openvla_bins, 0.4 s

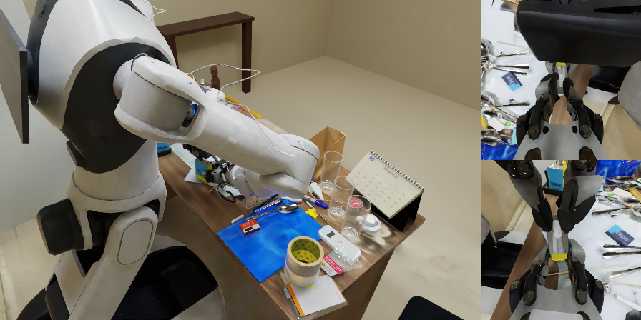R -122 40 1137, -68 -9 73, 68 -45 58, 28. L -132 -12 1108, 40 87 30, -60 50 -63, 7. Camera 784, 0 -79 -61

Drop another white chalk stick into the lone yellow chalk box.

128 128 128 128 128 128 51 128 128 129 128 127 127 47
